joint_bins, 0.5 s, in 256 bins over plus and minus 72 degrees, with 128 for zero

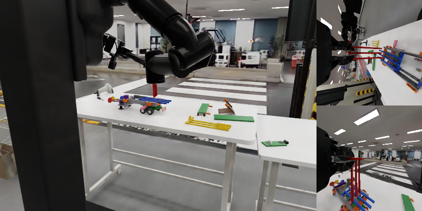R joints 21 -50 30 -137 -113 -26 -1, 413 -122 305, 90 43 -7, -5 -7 -100, 12. L joints -60 45 -70 -106 -122 -27 25, 457 -57 294, 14 -88 -45, 98 19 -6, 14. Camera -728 -628 412, 89 37 -27, 39 -92 0

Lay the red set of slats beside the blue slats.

128 128 128 128 128 128 128 0 129 121 126 134 125 129 128 34
